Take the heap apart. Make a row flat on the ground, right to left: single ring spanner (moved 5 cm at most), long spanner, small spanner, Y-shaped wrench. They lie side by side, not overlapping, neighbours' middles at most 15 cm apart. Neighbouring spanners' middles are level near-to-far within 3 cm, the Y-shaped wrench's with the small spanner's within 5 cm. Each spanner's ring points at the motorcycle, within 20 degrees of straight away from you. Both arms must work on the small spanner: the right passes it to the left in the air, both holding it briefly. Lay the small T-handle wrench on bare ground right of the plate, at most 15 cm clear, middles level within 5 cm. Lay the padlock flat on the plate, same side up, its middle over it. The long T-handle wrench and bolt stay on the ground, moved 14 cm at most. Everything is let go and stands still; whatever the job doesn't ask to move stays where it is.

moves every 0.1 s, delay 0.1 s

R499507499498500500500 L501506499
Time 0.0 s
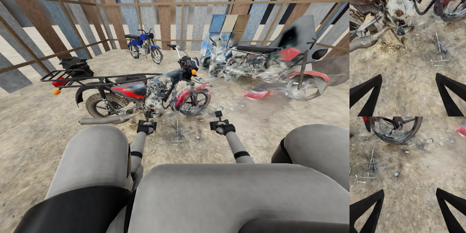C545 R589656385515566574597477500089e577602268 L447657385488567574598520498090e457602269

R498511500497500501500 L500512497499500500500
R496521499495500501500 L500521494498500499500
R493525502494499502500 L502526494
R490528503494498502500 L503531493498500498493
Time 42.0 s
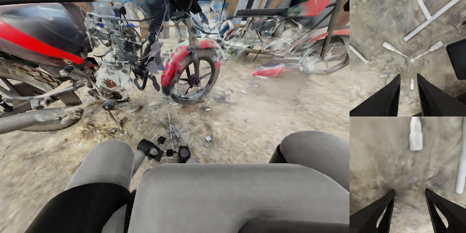C546 R513686319500600498505501600052e564608256 L472670320512596523589500454027e438600240

R493501502500497500500
R493501503500497500500
R492501503500497500500
R493501503
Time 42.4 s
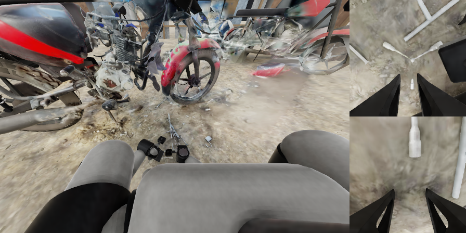C546 R511686321500600498501502600052e562608257 L472670320512596523589500454027e438600240

R495501502
R498503501
R499503501
R499503501
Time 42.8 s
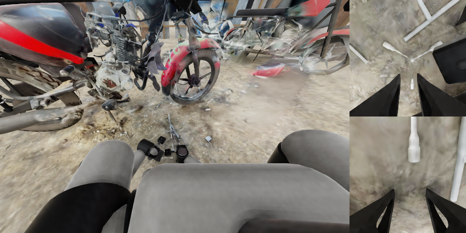C546 R510686321500600498500502600052e561608258 L472670320512596523589500454027e438600240

R498503501
R498503501
R499503501
R499504501e501500503
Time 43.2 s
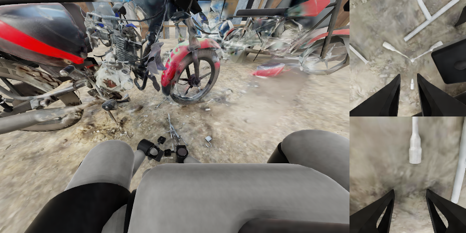C546 R510687321500600498500502600052e561608258 L472670320512596523589500454027e438600240

R499504501
R500503502
R500504500
R499504500
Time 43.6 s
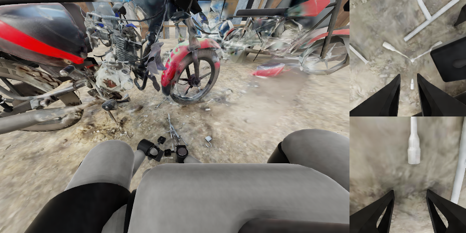C546 R510687321500600498500502600052e561607259 L472670320512596523589500454027e438600240

R500500500
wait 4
R500498500
R500495500
R500495500
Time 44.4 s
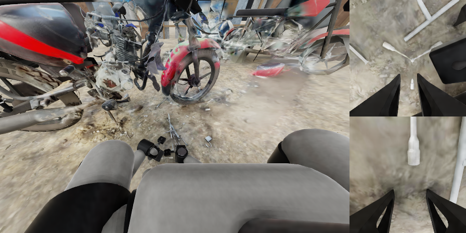C546 R509686321500600498500502600052e562607259 L472670320512596523589500454027e438600240

R503499498500494500500
R504501495500489500500
R505503493499486499500
R504503492499485499500
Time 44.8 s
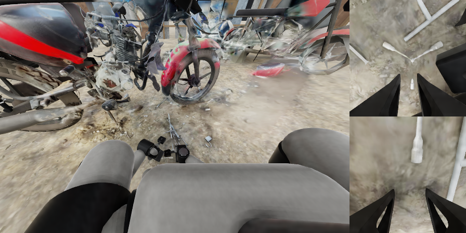C546 R509685320500600499491501600052e565607259 L472670320512596523589500454027e438600240

R503502493500485500500
R504502494500486500500
R504502494500486500500
R503502495500485500500
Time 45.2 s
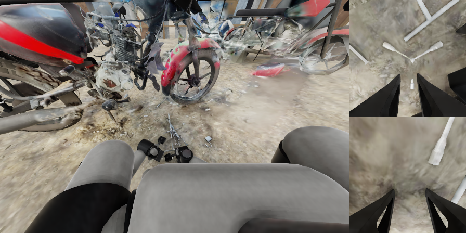C546 R510685317500600498471502596052e571605260 L472670320512596523589500454027e438600240

R503501495501485500500
R503501495501486500500
R502502497501491500500
R502503500501497500500e505498505
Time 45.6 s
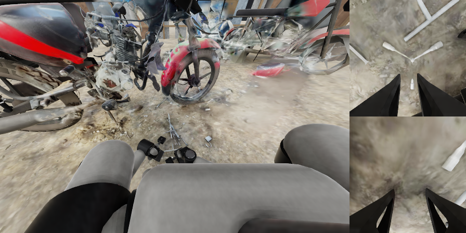C546 R512685315501600498453502588052e575603261 L472670320512596523589500454027e438600240

R500503501e502499504
R501504501
R503505500
R501505500
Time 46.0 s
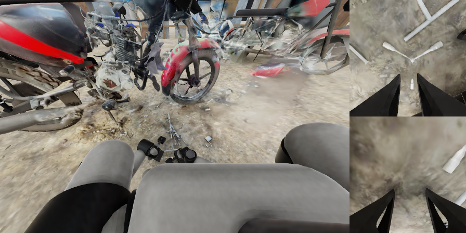C546 R511686315500600499452501588052e576602262 L472670320512596523589500454027e438600240

R501505501
R501505500
R500504500
R500504500
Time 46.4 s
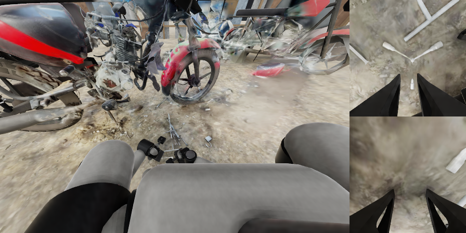C546 R512686315501600499452501588052e576602262 L472670320512596523589500454027e438600240

R500505500
R500505500
R500500500
R500500500
hold
hold
hold
R500502500
R500502500
R500502500
R501502500
hold
R500502499
R500502499
R500502499
R501502500
R501502500
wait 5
R500498500
R500496500
R501496502
R506500503499501500500
R507502503499502499500
R508501505500502499494
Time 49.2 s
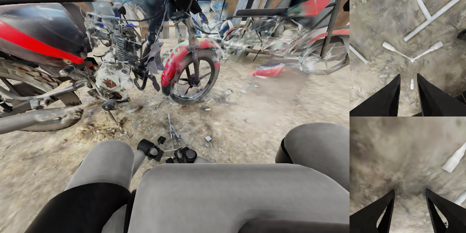C546 R511685316500600499453501588052e576602262 L472670320512596523589500454027e438600240

R507500506500502499494
R507501506
R507501506500502500500
R507501505500502500500
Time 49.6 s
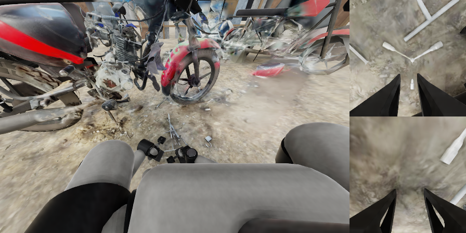C546 R513685318500600499455501589047e577602262 L472670320512596523589500454027e438600240

R508501505
R507501505500502500494
R506500507500503500494
R506500507
